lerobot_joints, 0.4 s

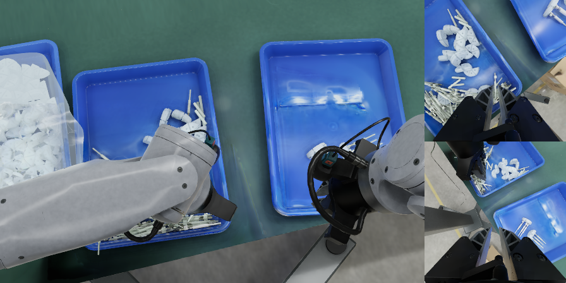R joints -13 -18 -20 -125 58 46 8, 293 -147 147, 14 31 -94, 91 -42 0, 13. L joints 44 -57 -7 -103 -115 46 65, 321 31 58, 15 -9 -99, -52 -86 0, 7. Camera 105 15 887, 36 -2 -93, -5 -100 0
{"right_j1.pos": -13.3, "right_j2.pos": -18.4, "right_j3.pos": -19.9, "right_j4.pos": -124.9, "right_j5.pos": 58.4, "right_j6.pos": 45.7, "right_j7.pos": 8.3, "right_grip.pos": 16, "left_j1.pos": 44.4, "left_j2.pos": -56.8, "left_j3.pos": -6.5, "left_j4.pos": -103.0, "left_j5.pos": -114.8, "left_j6.pos": 46.2, "left_j7.pos": 64.9, "left_grip.pos": 9}

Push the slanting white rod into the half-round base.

{"right_j1.pos": -13.3, "right_j2.pos": -18.4, "right_j3.pos": -19.9, "right_j4.pos": -124.9, "right_j5.pos": 58.4, "right_j6.pos": 45.7, "right_j7.pos": 8.3, "right_grip.pos": 15, "left_j1.pos": 42.9, "left_j2.pos": -57.4, "left_j3.pos": -2.1, "left_j4.pos": -99.8, "left_j5.pos": -111.9, "left_j6.pos": 43.8, "left_j7.pos": 59.9, "left_grip.pos": 9}
